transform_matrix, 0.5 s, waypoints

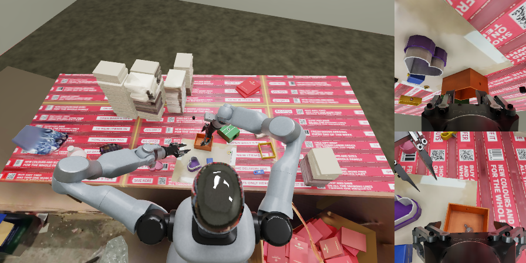R 564 52 60, 5 45 -89, 100 -4 4, 101. L 484 131 84, 49 -66 -56, 79 61 -2, 40. Camera -154 36 1192, 56 3 -83, 3 -100 -2
right matrix: 0.018 0.999 0.049 0.564 0.893 -0.038 0.448 0.052 0.450 0.036 -0.893 0.060; gripper: 0.101
left matrix: -0.360 0.792 0.493 0.484 0.435 0.610 -0.663 0.131 -0.826 -0.024 -0.564 0.084; gripper: 0.040

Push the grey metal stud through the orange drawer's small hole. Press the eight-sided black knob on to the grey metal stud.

right matrix: -0.356 0.935 0.009 0.572 0.899 0.339 0.276 0.018 0.255 0.106 -0.961 0.079
left matrix: -0.599 0.495 0.630 0.688 0.330 0.869 -0.369 0.122 -0.730 -0.013 -0.683 0.062
